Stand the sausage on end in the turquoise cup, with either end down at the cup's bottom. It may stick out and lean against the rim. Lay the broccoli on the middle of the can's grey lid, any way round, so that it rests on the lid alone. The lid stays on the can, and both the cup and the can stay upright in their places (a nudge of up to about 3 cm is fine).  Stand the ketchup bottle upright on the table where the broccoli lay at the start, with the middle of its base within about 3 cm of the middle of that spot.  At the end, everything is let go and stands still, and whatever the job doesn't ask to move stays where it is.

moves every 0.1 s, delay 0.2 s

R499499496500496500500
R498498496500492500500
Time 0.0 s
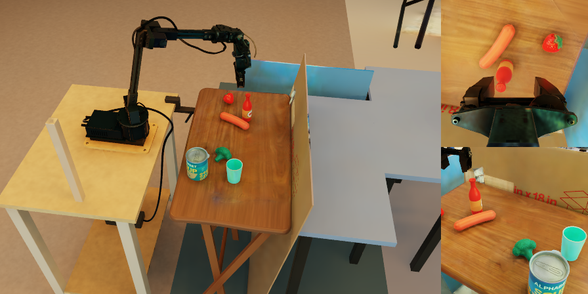C545 R520709536507600496495504600051

R493500485500488501500
R491504472500485501500
R495502475501491500500
R495503475501494500500
R493507472501490500500
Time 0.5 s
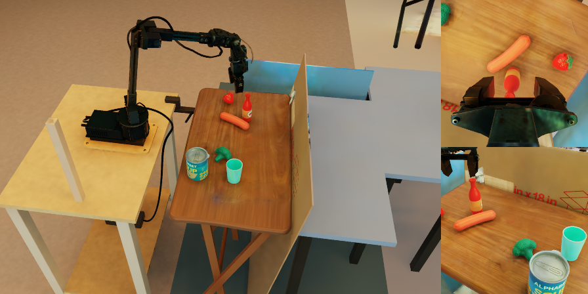C545 R516711527505600496473505596051

R490509467501490501500
R491510466501492500500
R492511467500492500500
R492511467500492500500
R496507480501497500500
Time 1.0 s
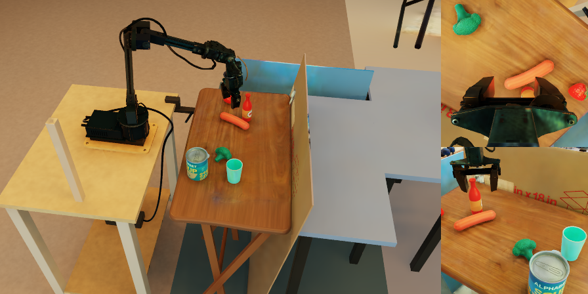C545 R511716512503600497452504588051

R496508480501497500500
R494512475500491500500
R491515469500492501500
R495509480500497500500
R496510481501497500500
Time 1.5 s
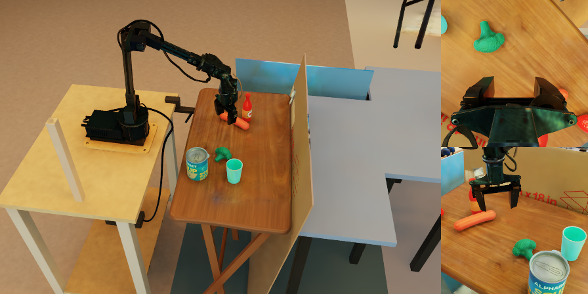C545 R507721499502600498439503579051

R494515476501490500500
R492518472500492501500
R495513480500497501500
R496514485501497502500
R497515486500494501500
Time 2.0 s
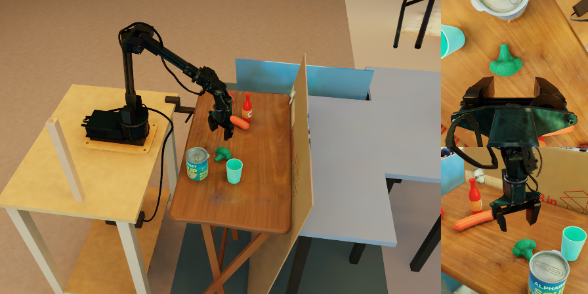C545 R504726488502600498430503571051

R497515487500495501500
R497513490501496501500
R498511492501497501500
R499510494500497501500
R500508497
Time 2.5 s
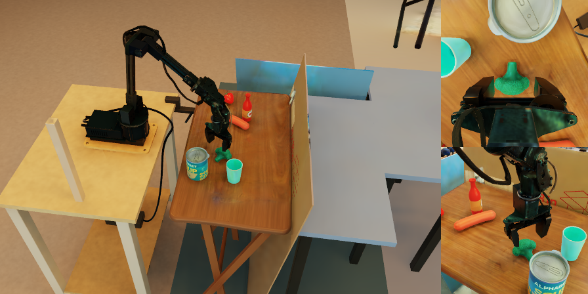C545 R502731482502600498423503564051

R500507498500498501500
R500508498501496501500
R500509497500496501500
R500509497500497500500
R501507500
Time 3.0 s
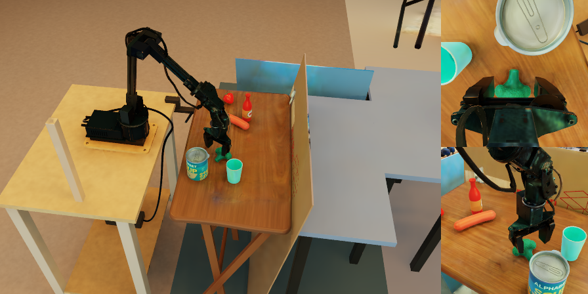C545 R502733480501600498420502560051

R501504500
R502503501
R502503501
R502503501
R502503501
R502502501
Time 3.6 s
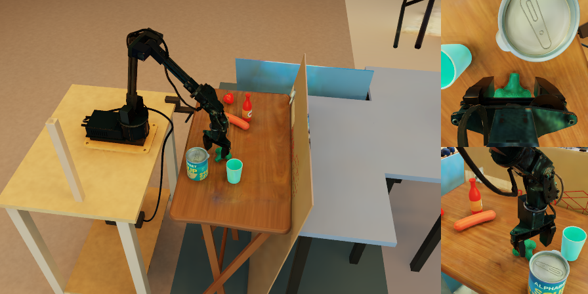C545 R501735480501600498419502558051

hold
hold
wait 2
R500507500
R500514499
R499518500
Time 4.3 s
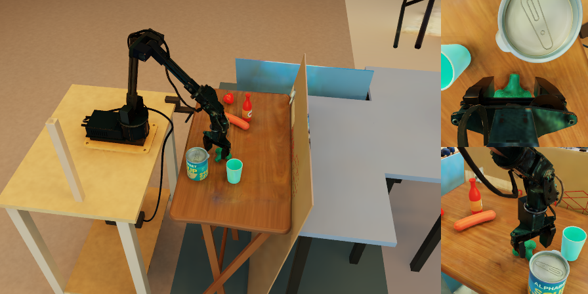C545 R502736479502600497419503558051

R498521501
R497516502
R496512502
R499505500500500501460
R498502501501500501460
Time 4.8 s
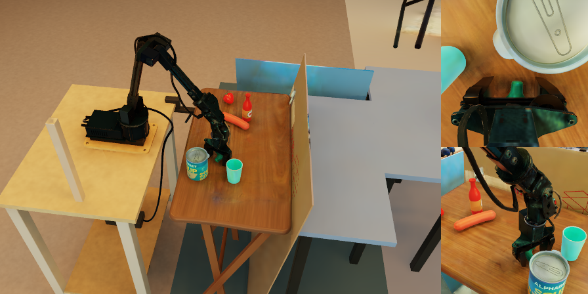C545 R502744479502600497418503558051

R498501501501500501464
R499500501500500501483
R499500500500500501489
R499500500500500500489
R499500500500500500489
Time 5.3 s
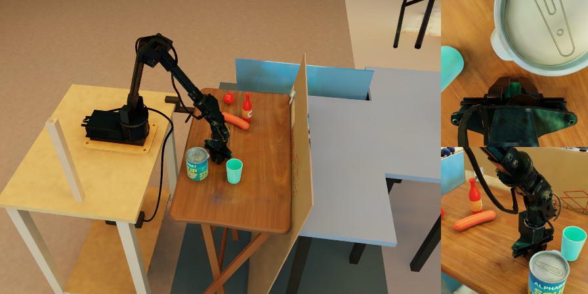C545 R502744479501600498418502558012

R499490500
R499480500
R501466500
R502457499
R505469498499501497490
R504486498499501497490
R502496499
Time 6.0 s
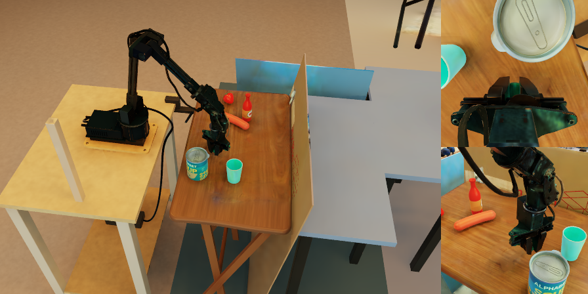C545 R501733480499600499418499558012

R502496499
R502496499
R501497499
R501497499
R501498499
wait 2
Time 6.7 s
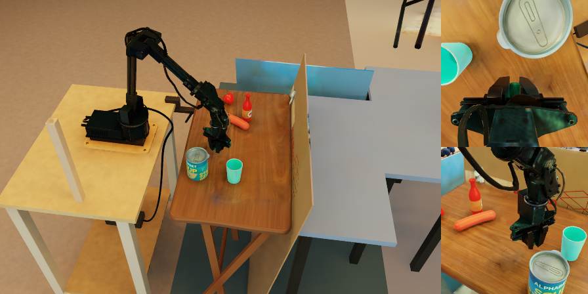C545 R501732480500600499418500558012

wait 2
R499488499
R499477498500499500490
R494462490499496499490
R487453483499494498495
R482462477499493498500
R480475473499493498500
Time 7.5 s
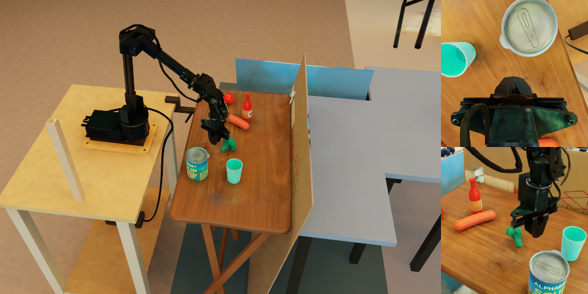C545 R499721478498600500416498554000

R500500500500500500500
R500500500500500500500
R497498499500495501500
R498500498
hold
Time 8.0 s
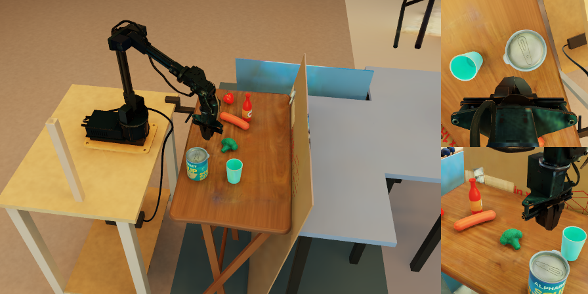C545 R495713473500600499412501548000

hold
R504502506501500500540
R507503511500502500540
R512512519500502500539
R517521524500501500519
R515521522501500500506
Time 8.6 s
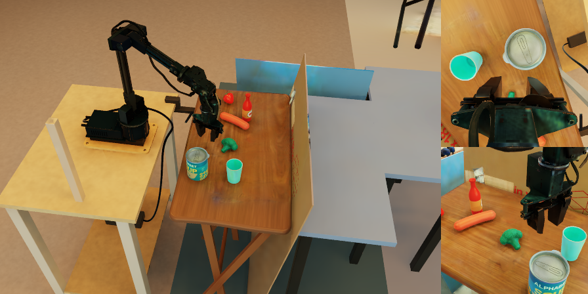C545 R496713474501600499414501551038

R511527522
R511530522501501502500
R510530521
R508527518501499502500
R504524514
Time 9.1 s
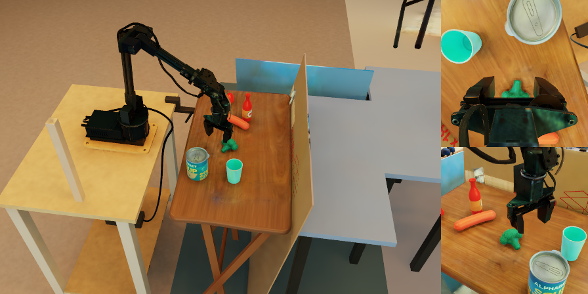C545 R504723483502600499416502553050

R502520511501500502500
R502517509
R502515508500501501500
R500512506
R500511506
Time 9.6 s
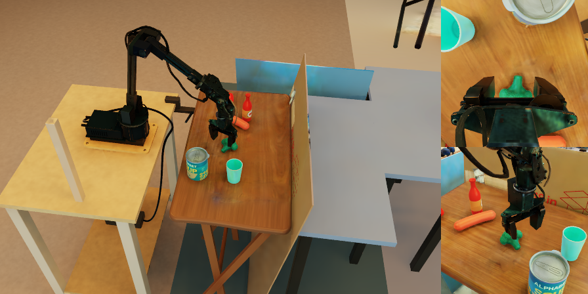C545 R506730487502600499416502554050

R499512505
R499512505
R499512505
R499510504
R499507504
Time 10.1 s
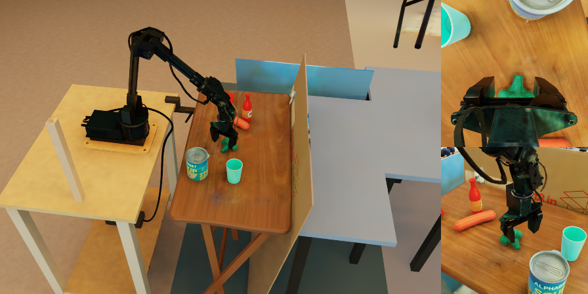C545 R507733488502600499416502555050

R498505503
R499505502
R499505503
R499505503
R499503502
hold
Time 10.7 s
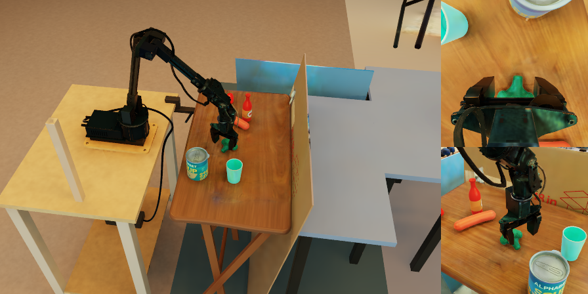C545 R507735489501600499416501555050

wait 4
R500507501
R500513501
R499510501
R500509501
R500509501
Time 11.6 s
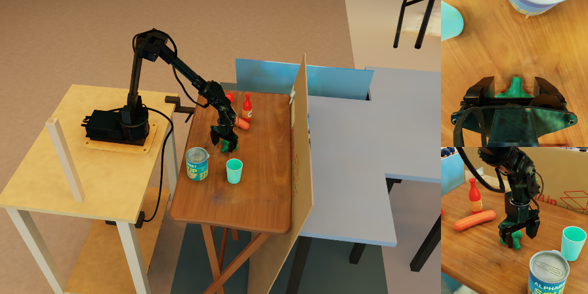C545 R507739489501600499416501555050

R499509501
R499508500
R500506500
R500505500
R500507500
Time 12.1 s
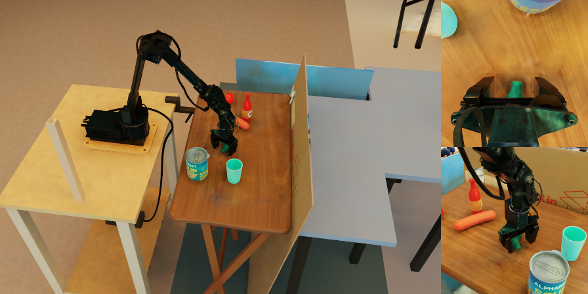C545 R507743489501600499416501554050

R499505500500500500495
R499502500500500500495
R501499500500500500492
R501499500500500500492
R500500500500500500492
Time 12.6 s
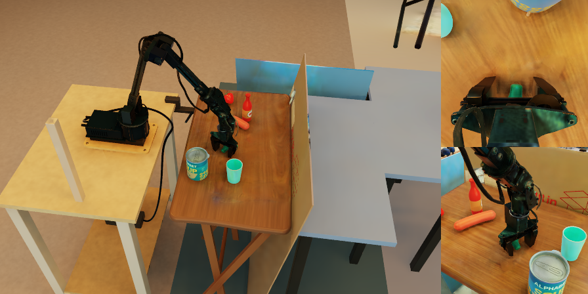C545 R507745489501600499416501555043

R500499500500500500492
R501500500500500500492
R500499500500500500492
R500500500500500500492
R500500500500500500492
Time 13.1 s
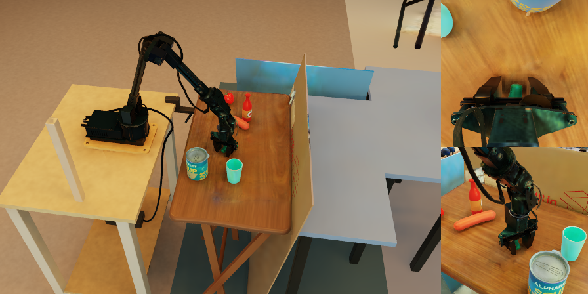C545 R507745489501600499416501555029

R500500500500500500492
R501499499500500500492
R500500500500500500492
R500500500500500500493
R500500500500500500494
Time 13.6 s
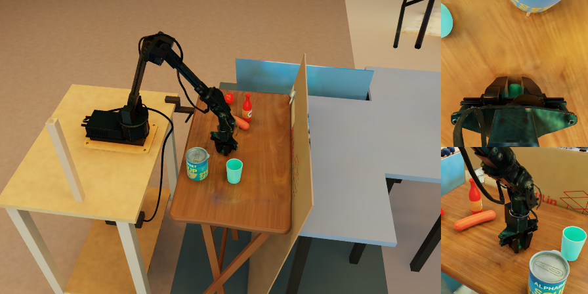C545 R507745489501600499416501555015

R500500500500500500495
R499500500500500500495
R500500500500500500506
hold
hold
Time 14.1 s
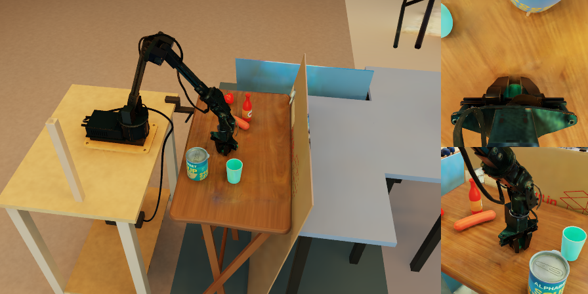C545 R507745489501600499416501555014

hold
R500490500
R500480500
R501467499
R503456499
R504469499499500497500
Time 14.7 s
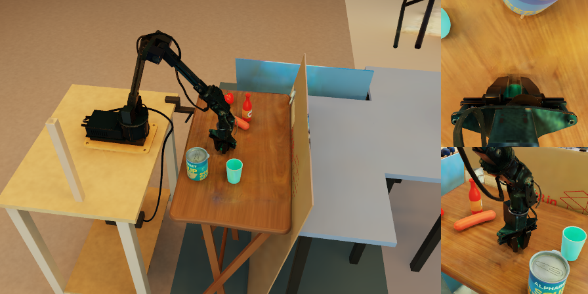C545 R505740490497600500416498555014

R504487499500500497500
R502496500
R501498500
R500498499
R501498499
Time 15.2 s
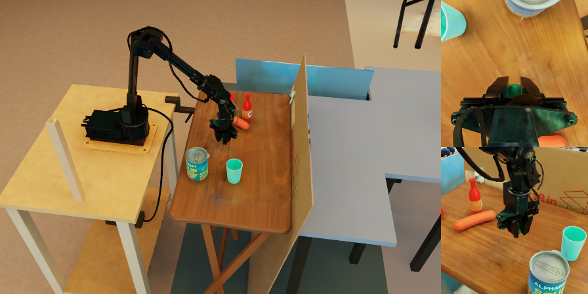C545 R506732490500600499416500555014

hold
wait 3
R496491495500498500500
R494482491500495499500
R486473478499493498500
R479468467499491499500
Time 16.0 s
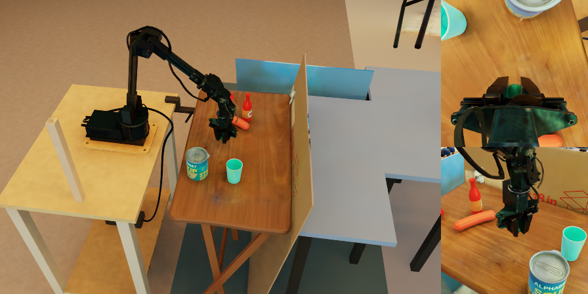C545 R505730490499600500414499551014

R477474463500494499500
R479482465499497498500
R480487469499497499500
R479493470500496499500
R479498470500496499500
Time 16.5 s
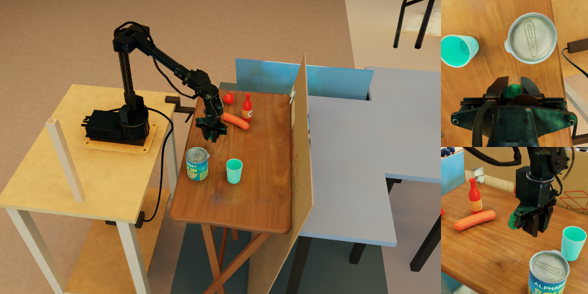C545 R495718476500600499406500535014

R483500476500498500500
R486504481500499500500
R488508484500497500500
R489510486500497500500
R491508491
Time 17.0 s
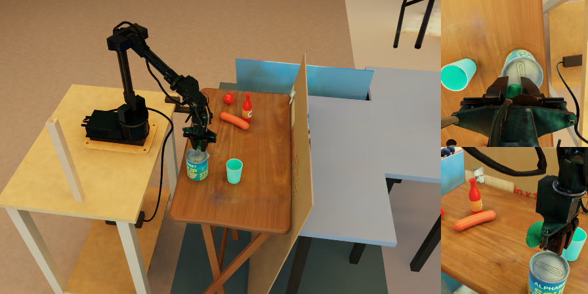C545 R488717465501600498403501526014

R494510495
R495511496501499500500
R496512496
R496511497501499501500
R496510498
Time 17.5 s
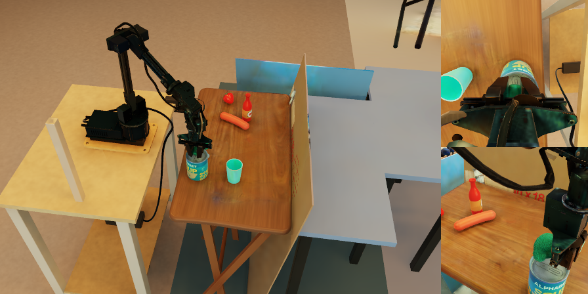C545 R486720462502600498403502523014

R497510499
R497511499501499501500
R498509499
R498507500501500500514
R498505500500500500514
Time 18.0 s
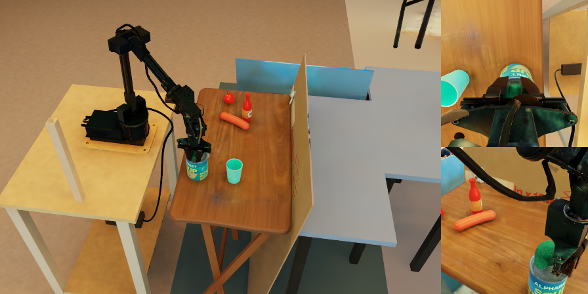C545 R486723461501600498402501522014

R498504500500500501509
R499503499
R498504500
R498503500
R499502500
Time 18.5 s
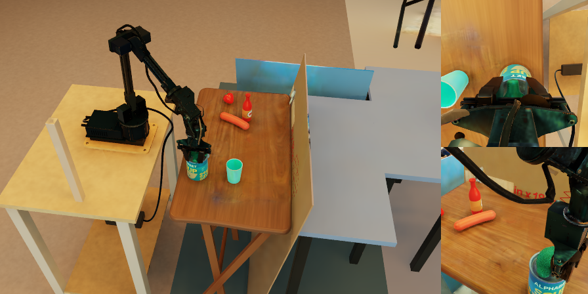C545 R485724461501600498402502521028

hold
hold
hold
R500488500500499500523
R500476500500497500523
R503460504500495499512
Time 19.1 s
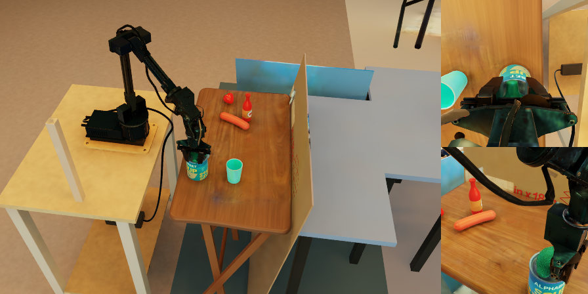C545 R485724461500600499402500522039

R507446506499494498500
R512445514498492497500
R516449521498491497500
R521455532498490498500
R525460538498490498500
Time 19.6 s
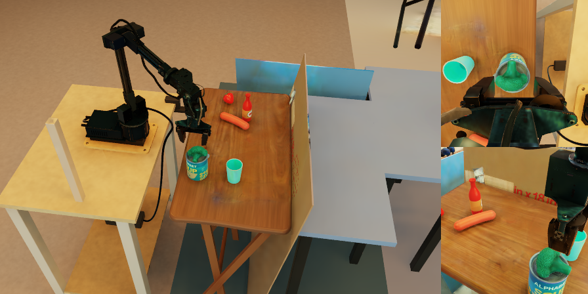C545 R487703465500600501401499513050

R524471538499490498500
R521479536499491499500
R518483534500492500500
R519487534500492499500
R520491535499493500500
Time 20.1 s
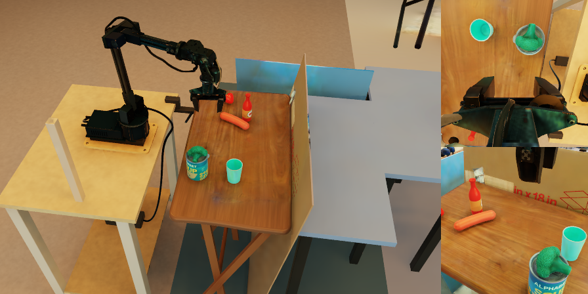C545 R496690480501600501400501503050

R520494536500493501500
R520497536500492501500
R519500537500492500500
R518502536500493501500
R519505536499493501500
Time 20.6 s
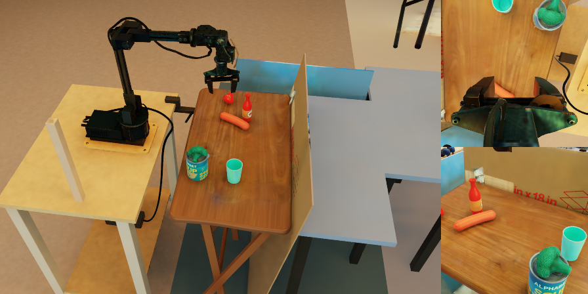C545 R506686495502600501400502493050

R518508536499492501500
R518509536500492501500
R517512534500493500500
R517516533500493500500
R516516533500493500500
